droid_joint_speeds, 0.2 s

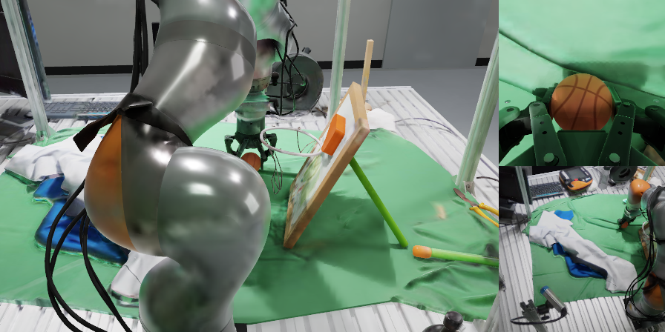R joints -14 46 4 -79 -4 55 -8, 599 -129 34, -1 0 -100, -2 -100 0, 58. Camera -457 -64 655, 86 -5 -51, -6 -100 0

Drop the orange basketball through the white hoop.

[-0.01, -0.31, 0.01, 0.09, 0.02, 0.40, -0.02, 0.79]
